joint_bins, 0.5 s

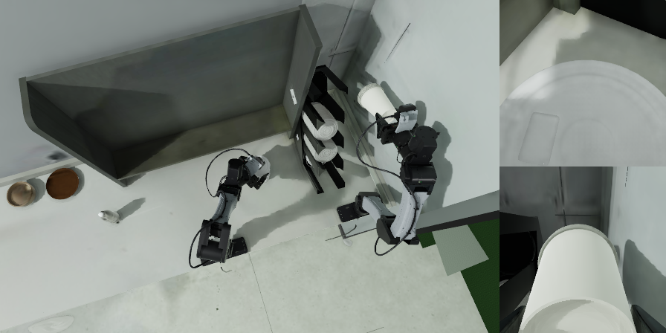R joints -18 58 106 -67 -14 -5, 227 -340 483, 95 -5 -32, -5 -100 1, 60. L joints -28 83 36 5 28 21, 287 69 93, 37 -72 -58, -89 -46 2, 96. Camera -95 214 1509, 27 -8 -96, -29 -96 -1

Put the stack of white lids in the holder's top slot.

128 128 128 128 128 128 142 128 128 129 128 128 128 199
